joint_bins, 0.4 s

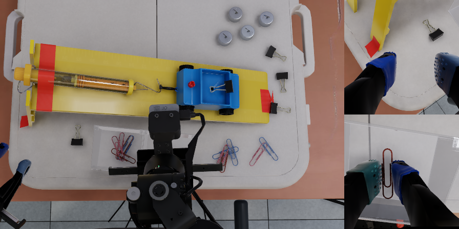R joints 5 -1 -35 73 7 -31 -46, 230 -11 24, 30 1 -95, 5 -100 1, 9. L joints 19 -46 10 89 -27 -24 -1, 222 217 93, 61 -41 -68, -56 -83 0, 37. Camera 204 -35 638, 16 3 -99, 1 -100 -2

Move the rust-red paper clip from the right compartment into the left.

128 130 127 137 126 127 119 17 128 128 128 128 128 128 128 94
